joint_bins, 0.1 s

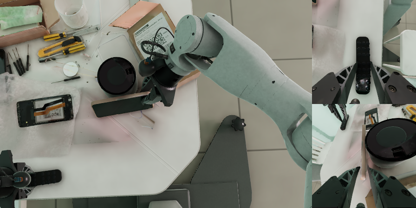R joints -45 -68 24 -72 7 31 73, 341 52 54, -34 53 -78, 94 14 -31, 26. L joints 25 10 31 -112 -9 1 -32, 147 347 17, 3 -31 -95, -100 -8 0, 35. Camera 152 25 993, 18 -1 -98, -5 -100 0

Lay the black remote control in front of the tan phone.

130 130 129 127 129 129 130 81 126 136 122 120 129 130 120 0
